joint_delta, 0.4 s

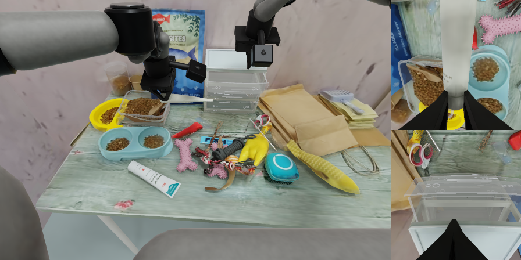R joints -83 27 -58 -65 -21 -59 -78, 572 -86 218, 18 -1 -98, 5 100 0, 0. L joints -72 59 -63 -124 -3 50 -68, 493 145 170, 24 -2 -97, -97 8 -24, 16. Torso joints 480. Base. Camera 65 61 478, 70 0 -72, 0 -100 0

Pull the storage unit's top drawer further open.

R500500500500501500500500 L497500503500500500501493 B500500500
